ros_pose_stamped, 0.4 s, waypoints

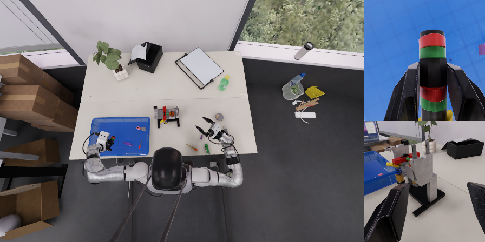R 283 -153 194, 60 80 -7, 80 -60 -2, 59. L 184 396 47, 43 -14 -89, -31 -95 0, 25. Camera 19 -43 1053, 30 0 -95, 3 -100 1
right_pose: {position: {x: 0.2826, y: -0.1531, z: 0.1942}, orientation: {x: -0.657, y: -0.322, z: -0.607, w: 0.309}}
right_gripper: {position: 0.0593}
left_pose: {position: {x: 0.1842, y: 0.3956, z: 0.0475}, orientation: {x: 0.960, y: -0.155, z: 0.232, w: 0.036}}
left_gripper: {position: 0.0249}

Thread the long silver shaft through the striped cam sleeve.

right_pose: {position: {x: 0.2828, y: -0.1533, z: 0.1941}, orientation: {x: -0.657, y: -0.322, z: -0.607, w: 0.309}}
right_gripper: {position: 0.0598}
left_pose: {position: {x: 0.1873, y: 0.3925, z: 0.0491}, orientation: {x: 0.959, y: -0.167, z: 0.226, w: 0.040}}
left_gripper: {position: 0.0109}
